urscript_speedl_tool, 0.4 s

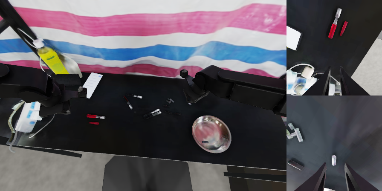R 220 520 278, -1 100 2, 85 0 52, 33. L -281 435 186, 0 100 0, 24 0 -97, 17. Base. Camera 556, 0 87 50, 100 0 0

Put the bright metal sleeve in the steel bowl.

speedl(in_tool([-0.017, -0.008, 0.039, 0.02, -0.03, 0.00]), a=5) # right
rq_move(171) # right
speedl(in_tool([0.000, 0.000, 0.000, 0.00, 0.00, 0.00]), a=5) # left
rq_move(211) # left
set_base([0.000, 0.000, 0.000])
